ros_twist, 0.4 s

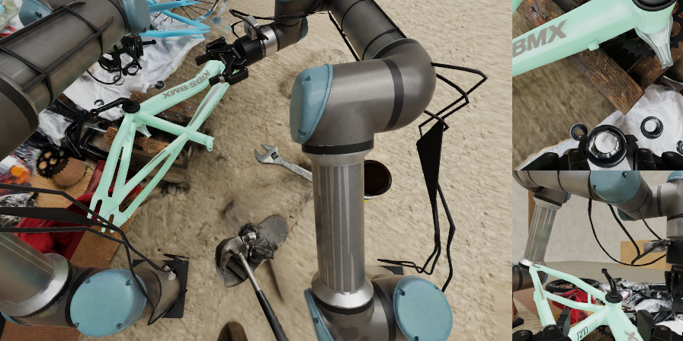R 559 167 219, -54 84 0, 84 54 -1, 76. L 631 412 153, 0 0 -100, -50 86 0, 43. Camera 86 7 762, 33 2 -94, 2 -100 -1

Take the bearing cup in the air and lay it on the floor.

right_twist: {linear: {x: 0.000, y: 0.000, z: 0.000}, angular: {x: 0.00, y: 0.00, z: 0.00}}
right_gripper: {position: 0.075}
left_twist: {linear: {x: -0.121, y: -0.275, z: 0.179}, angular: {x: 0.00, y: 0.00, z: 0.06}}
left_gripper: {position: 0.003}
